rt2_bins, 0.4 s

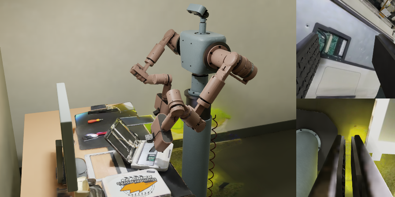R 219 -103 2, 9 -21 -97, 15 -96 23, 4. L 446 356 110, 13 -61 -78, -9 -79 60, 43. Camera 938 1679 873, -32 -88 -34, -94 34 0

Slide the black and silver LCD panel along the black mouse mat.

0 126 122 128 126 128 132 243 128 128 128 128 128 128 126
